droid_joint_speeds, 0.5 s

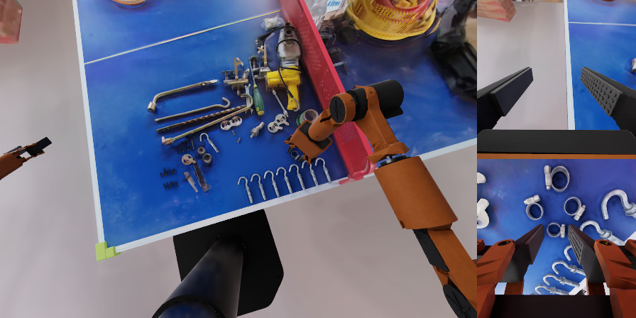R joints 101 -77 -92 -74 13 84 60, 304 -370 17, 1 0 -100, -88 -47 -1, 38. L joints -79 -90 104 -101 16 46 -21, 534 384 147, 71 0 -71, 2 -100 2, 72. Torso joints 120. Base. Camera 195 -172 651, 23 -1 -97, -28 -96 -5

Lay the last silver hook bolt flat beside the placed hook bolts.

[0.00, 0.01, 0.01, -0.17, 0.00, 0.16, 0.01, 0.52, 0.00, 0.00, 0.00, 0.00, 0.00, 0.00, 0.00, 0.01, 0.000, 0.000, 0.000, 0.000]
